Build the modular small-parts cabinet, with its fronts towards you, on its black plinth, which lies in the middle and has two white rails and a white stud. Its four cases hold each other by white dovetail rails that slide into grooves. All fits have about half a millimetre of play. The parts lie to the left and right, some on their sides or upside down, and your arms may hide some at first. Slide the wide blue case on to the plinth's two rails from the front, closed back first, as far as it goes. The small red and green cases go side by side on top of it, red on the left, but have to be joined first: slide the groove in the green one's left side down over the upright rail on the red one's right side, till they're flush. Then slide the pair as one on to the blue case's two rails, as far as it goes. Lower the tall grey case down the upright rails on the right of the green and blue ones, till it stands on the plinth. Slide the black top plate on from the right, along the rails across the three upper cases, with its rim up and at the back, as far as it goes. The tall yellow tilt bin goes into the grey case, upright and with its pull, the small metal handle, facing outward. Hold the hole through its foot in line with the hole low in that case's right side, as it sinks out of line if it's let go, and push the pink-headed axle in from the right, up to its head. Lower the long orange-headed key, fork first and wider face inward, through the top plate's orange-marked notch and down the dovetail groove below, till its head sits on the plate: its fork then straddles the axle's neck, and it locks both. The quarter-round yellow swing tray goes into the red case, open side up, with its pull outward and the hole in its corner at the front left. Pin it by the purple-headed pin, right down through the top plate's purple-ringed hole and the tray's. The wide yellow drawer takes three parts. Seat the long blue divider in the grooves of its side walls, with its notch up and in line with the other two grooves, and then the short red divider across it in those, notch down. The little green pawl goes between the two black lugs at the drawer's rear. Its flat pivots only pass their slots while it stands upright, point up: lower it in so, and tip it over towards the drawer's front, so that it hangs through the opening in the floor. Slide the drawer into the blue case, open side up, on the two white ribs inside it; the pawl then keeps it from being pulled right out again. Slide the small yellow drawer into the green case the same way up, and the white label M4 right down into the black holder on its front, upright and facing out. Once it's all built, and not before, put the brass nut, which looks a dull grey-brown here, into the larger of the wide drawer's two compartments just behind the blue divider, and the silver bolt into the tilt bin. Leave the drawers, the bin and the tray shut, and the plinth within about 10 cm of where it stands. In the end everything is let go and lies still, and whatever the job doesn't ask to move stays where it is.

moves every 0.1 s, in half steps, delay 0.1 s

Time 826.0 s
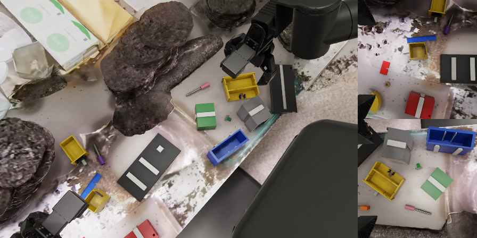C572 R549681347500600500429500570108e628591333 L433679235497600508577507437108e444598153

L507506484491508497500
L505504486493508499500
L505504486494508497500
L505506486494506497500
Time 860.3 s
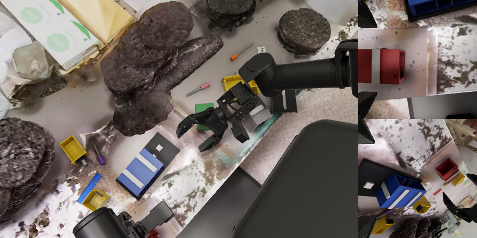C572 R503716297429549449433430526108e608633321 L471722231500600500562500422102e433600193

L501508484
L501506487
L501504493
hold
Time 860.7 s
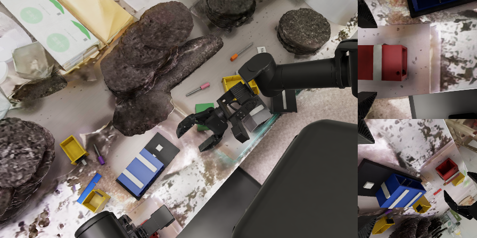C572 R503716297429549449433430526108e608633321 L471723228500600499562500421102e433600192

hold
hold
L500516497500502500486
L500530497500502500486
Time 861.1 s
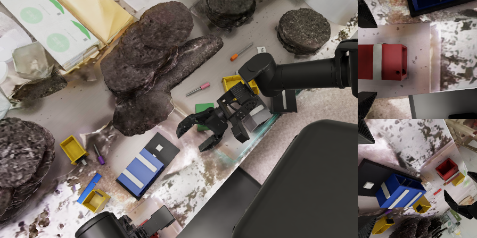C572 R503716297429549449433430526108e608633321 L471724229500600500561500421100e433601192

L500538494500500500489
L500536497500500500495
L500530497
L500522500
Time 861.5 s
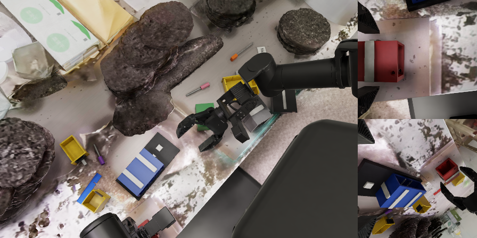C572 R503716297429549449433430526108e608633321 L471731228500600500561500421089e434604194

L499514499
L499514499
L499516499
L500516500
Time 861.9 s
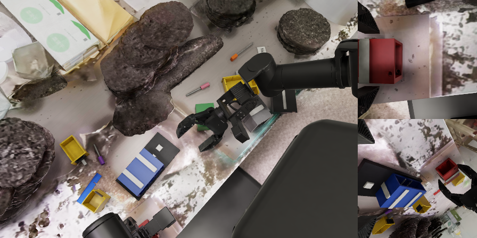C572 R503716297429549449433430526108e608633321 L471734228500600500561500421089e435606195

L499514501
L499514501
L497508500500500500460
L499502501500500500460
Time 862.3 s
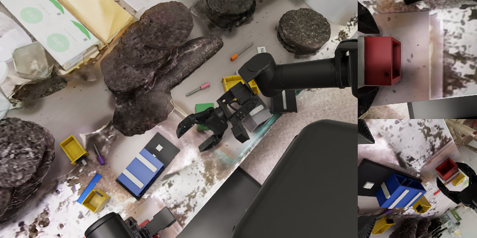C572 R503716297429549449433430526108e608633321 L472736228500600500561500421081e435608195

L497500500500500500460
L497500500500500500460
L497500500500500500460
L497500500499498501460
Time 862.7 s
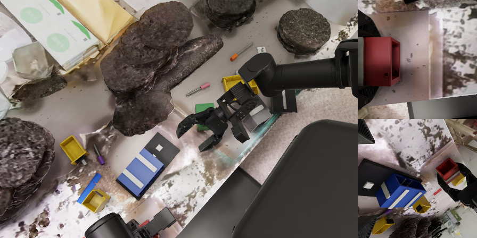C572 R503716297429549449433430526108e608633321 L472736228500600500561500420070e435608195

hold
L497500503
L499500504
L499500504
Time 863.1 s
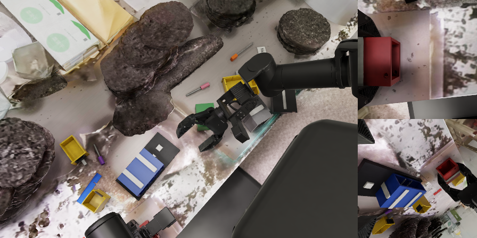C572 R503716297429549449433430526108e608633321 L472736228500600499561499421070e436608196

hold
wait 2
L504488510500514500490
L510474515500526500490
L520478519501536499490
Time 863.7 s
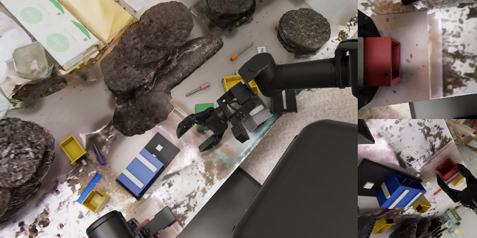C572 R503716297429549449433430526108e608633321 L472734230500600500554500416070e435606199

L522490521500540500490
L523494519499540499490
L523494519499540499490
L519496518500540500490
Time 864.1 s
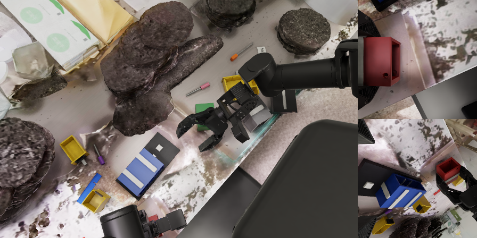C572 R503716297429549449433430526108e608633321 L477733235500600500528500404070e436602210

L522496518500540500490
L522494518499540501490
L522494518499540499490
L520496519499540499490e516484544
